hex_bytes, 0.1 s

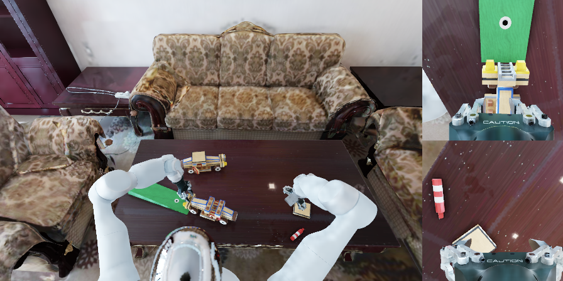R 423 1105 607, 9 95 29, -57 -19 80, 100. L -147 1118 637, 31 95 -12, 35 0 94, 43. Camera 1262, -2 71 70, 100 3 0

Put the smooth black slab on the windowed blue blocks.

76B7228F683A81F64B00080080080080080080091E
